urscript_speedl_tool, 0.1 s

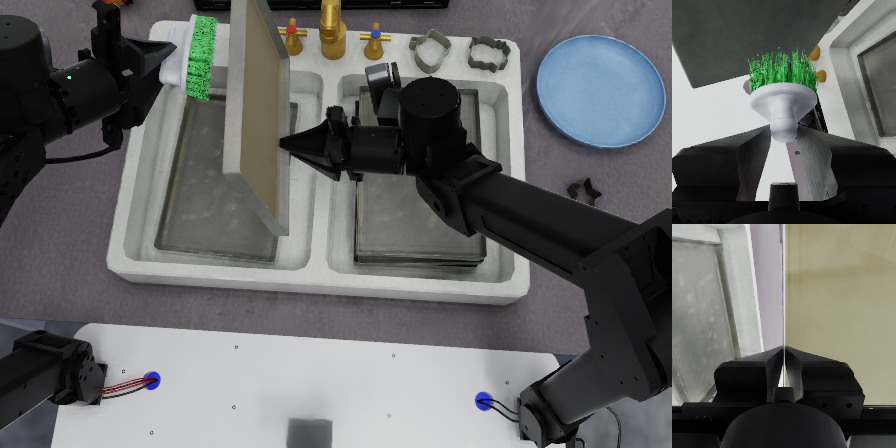R -56 641 313, -97 19 16, -19 -98 5, 2. L -185 550 375, 56 44 70, -26 90 -36, 23. Camera 816, 1 95 31, 100 -1 0

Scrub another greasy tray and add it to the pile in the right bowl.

speedl(in_tool([-0.007, -0.087, -0.020, 0.99, -0.17, -0.06]), a=5) # right
rq_move(255) # right
speedl(in_tool([-0.063, 0.125, -0.076, -0.44, 0.12, 1.15]), a=5) # left
rq_move(255) # left
